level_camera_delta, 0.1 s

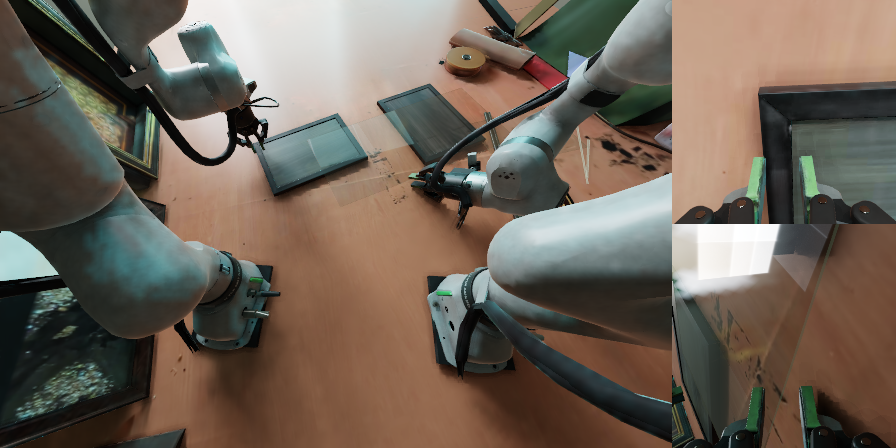R 240 575 414, -60 56 58, 40 83 -39, 28. L -303 561 562, 2 100 0, 91 -2 42, 27. Camera 600, -3 91 41, 100 3 0

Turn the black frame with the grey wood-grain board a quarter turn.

R487496509498497499501 L494512505500501502501
